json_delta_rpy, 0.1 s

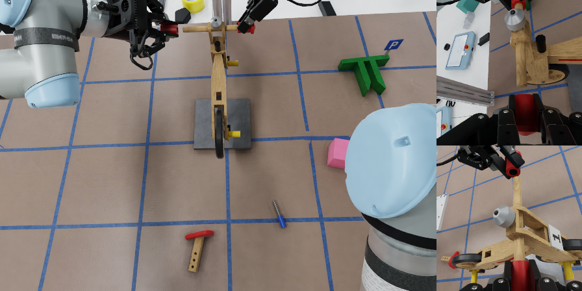R 683 -54 322, -32 62 -72, 91 -1 -42, 22. L 679 105 323, 43 -60 -67, -83 2 -56, 22. Camera 179 -17 801, 41 4 -91, -2 -100 -6

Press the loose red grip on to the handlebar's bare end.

{"right": {"grip": 0.00}, "left": {"position": {"x": -0.1, "y": -0.3, "z": -0.2}, "grip": 0.00}}
